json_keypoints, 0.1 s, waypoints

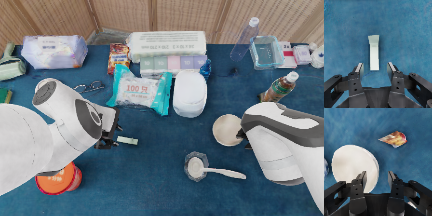R 436 -242 75, 20 25 -95, -60 -73 -32, 40. L 411 204 53, -3 -33 -94, -100 8 1, 44. Camera 233 27 819, 37 3 -93, 11 -99 1
{"right": {"points": [411.6, -271.3, 188.4, 453.8, -219.5, 84.3, 417.7, -263.8, 65.1]}, "left": {"points": [414.6, 244.1, 166.2, 378.5, 206.5, 53.4, 442.8, 201.5, 52.9]}}

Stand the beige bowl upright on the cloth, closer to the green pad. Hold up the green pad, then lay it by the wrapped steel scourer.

{"right": {"points": [416.6, -269.2, 174.9, 459.2, -217.2, 71.0, 423.3, -261.2, 51.6]}, "left": {"points": [415.0, 238.4, 150.6, 379.2, 200.4, 37.8, 444.0, 195.5, 37.6]}}
